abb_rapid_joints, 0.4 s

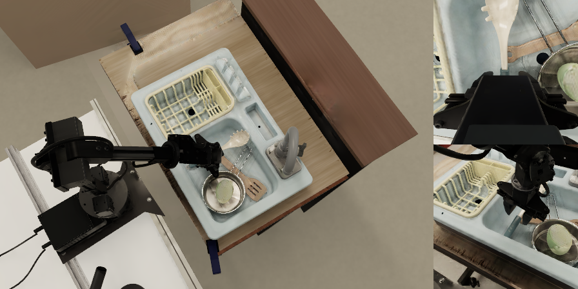R joints -18 -6 45 23 45 -27, 237 -43 82, 18 19 -96, -11 -97 -21, 30. Camera 110 -278 1031, 16 25 -96, 84 -54 0
MoveAbsJ [-18.2,-5.9,45.1,22.9,44.9,-27.3], vmax, fine, tool0;
g_MoveTo 30.3;

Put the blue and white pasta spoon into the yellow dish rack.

MoveAbsJ [-17.0,-2.4,45.8,24.5,41.1,-28.1], vmax, fine, tool0;
g_MoveTo 29.1;
